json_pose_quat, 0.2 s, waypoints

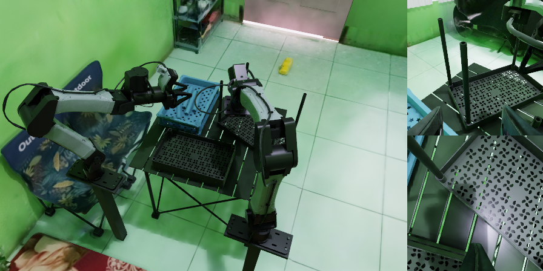R 343 -112 188, 47 17 -87, 35 -94 0, 0. L 306 73 257, 68 -71 -18, -72 -69 -1, 45. Camera -497 -318 1034, 61 25 -75, 37 -93 0
{"right": {"position": [0.343, -0.112, 0.188], "rotation": [0.045, -0.951, -0.170, -0.253], "gripper": 0.000}, "left": {"position": [0.306, 0.073, 0.257], "rotation": [0.247, 0.706, -0.304, 0.590], "gripper": 0.045}}

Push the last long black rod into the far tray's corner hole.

{"right": {"position": [0.343, -0.112, 0.185], "rotation": [0.044, -0.952, -0.171, -0.249]}}
